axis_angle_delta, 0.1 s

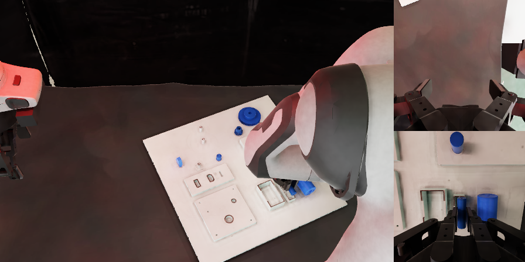R 381 -292 50, 0 1 -100, 39 -92 -1, 13. L 324 256 289, -3 -3 -100, -100 -5 3, 85. Camera -128 -50 961, 59 -2 -81, -4 -100 0

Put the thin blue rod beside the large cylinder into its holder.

right position: -0.4 0.3 -0.8; rotation: -0.38 0.36 -0.85 0.9; gripper: 0.0
